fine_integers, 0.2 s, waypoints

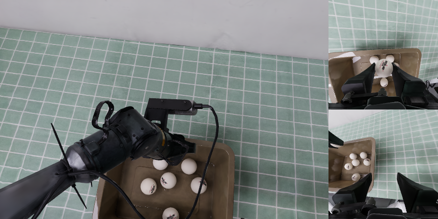R 150 -200 134, 57 18 -80, 0 -98 -21, 63. L 291 6 129, 16 -23 -96, -2 -97 23, 39. Camera 131 -9 753, 37 6 -93, 13 -99 -1
15022,-19957,13446,-27994,886,-8774,6299,29080,633,12863,28975,-17,2402,3882

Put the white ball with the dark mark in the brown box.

15226,-19866,13473,-28125,904,-8747,6396,27095,-521,11870,29007,-31,2337,3420
